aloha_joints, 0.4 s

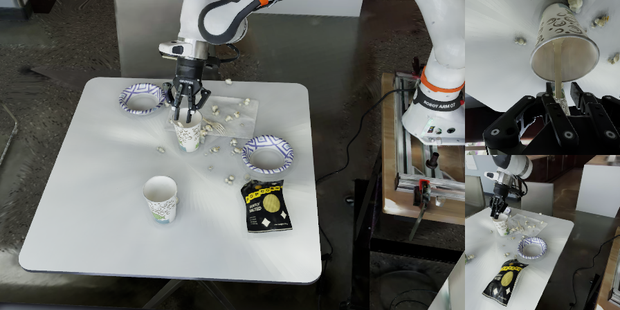R joints -14 43 30 -92 19 138 -91, 701 237 140, 6 56 -83, -100 10 0, 32. Camera 351 1224 1105, 14 -66 -73, -98 -20 0
[-0.237, 0.751, 0.522, -1.610, 0.334, 2.401, -1.580, 0.37]

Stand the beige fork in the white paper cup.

[-0.236, 0.741, 0.520, -1.617, 0.336, 2.399, -1.577, 0.36]
